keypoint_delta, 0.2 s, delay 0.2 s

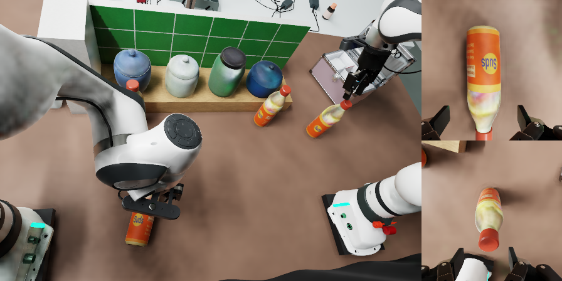R 644 566 544, 16 94 -31, 89 0 45, 64. L -7 707 186, -13 99 -6, -98 -12 15, 90. Camera 815, 21 86 46, 97 -23 0

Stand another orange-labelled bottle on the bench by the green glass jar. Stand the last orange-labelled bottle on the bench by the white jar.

R503523498496499498504499503 L497540498500499501500499501
